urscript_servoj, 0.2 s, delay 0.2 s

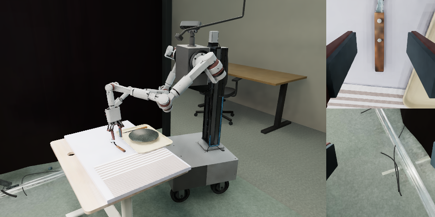R joints 111 -78 -87 -77 15 51 -7, 716 -402 -39, 75 -1 -66, 0 -100 0, 78. L joints -142 -80 141 -65 -40 105 27, 682 329 76, -8 14 -99, -90 -43 1, 46. Torso joints 454. Base. Head 45 49. Camera 790 1739 773, -26 -90 -34, -96 28 0
servoj([1.9452, -1.3661, -1.5158, -1.3500, 0.2603, 0.8929, -0.1203]) # right
rq_move(0) # right
servoj([-2.4788, -1.3966, 2.4662, -1.1309, -0.6943, 1.8318, 0.4631]) # left
rq_move(106) # left
set_torso([0.454])
set_base([0.000, 0.000, 0.0000])
set_head([0.7799, 0.8605])

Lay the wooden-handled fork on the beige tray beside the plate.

servoj([-2.4340, -1.3883, 2.4839, -1.1001, -0.6695, 1.7587, 0.5095]) # left
rq_move(144) # left
set_head([0.7783, 0.8606])
